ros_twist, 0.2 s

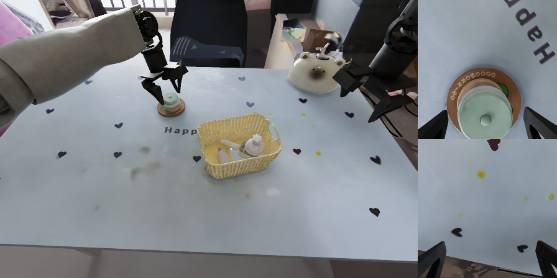R 527 -294 162, 0 0 -100, 96 28 0, 89. L 690 188 56, -19 -23 -95, -77 63 1, 73. Base. Head 0 51. Camera 159 62 492, 63 0 -78, 0 -100 0

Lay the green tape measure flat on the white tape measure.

right_twist: {linear: {x: 0.000, y: 0.000, z: 0.000}, angular: {x: 0.00, y: 0.00, z: 0.00}}
right_gripper: {position: 0.089}
left_twist: {linear: {x: -0.010, y: 0.005, z: 0.145}, angular: {x: 0.03, y: 0.08, z: 0.00}}
left_gripper: {position: 0.074}
cmd_vel: {linear: {x: 0.000, y: 0.000}, angular: {z: 0.00}}
head: {pan: 0.00, tilt: 0.00}
